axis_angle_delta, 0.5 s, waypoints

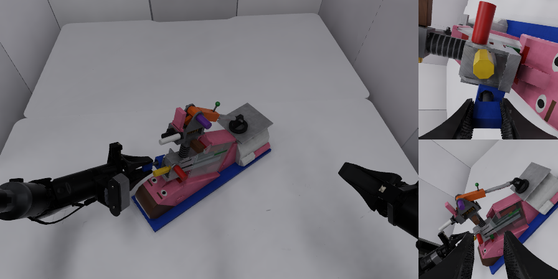R 224 -198 321, 83 48 -28, 13 -66 -74, 25. L 392 150 138, 52 -78 -36, -39 15 -91, 21. Camera 7 37 688, 63 -5 -77, -8 -100 0

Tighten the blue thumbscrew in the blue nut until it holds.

right position: 0.0 0.0 0.0; rotation: 0.78 0.62 0.07 0.1; gripper: 2.5
left position: 0.0 -0.3 0.1; rotation: 0.56 -0.74 -0.38 24.8; gripper: 0.0
